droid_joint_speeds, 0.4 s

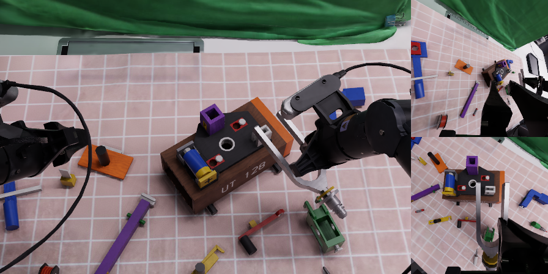R joints 16 98 -76 14 48 -28, 390 -134 145, 33 28 -90, 62 -78 -2, 8. L joints 3 74 -58 -43 46 11, 350 209 228, 60 -44 -67, 2 -82 57, 27. Camera -1 14 861, 49 1 -87, 3 -100 0

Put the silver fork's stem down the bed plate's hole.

[0.10, 0.00, -0.13, 0.14, 0.03, -0.26, 1.00, -0.10, -0.31, 0.22, -0.33, -0.01, 0.12, 0.74]
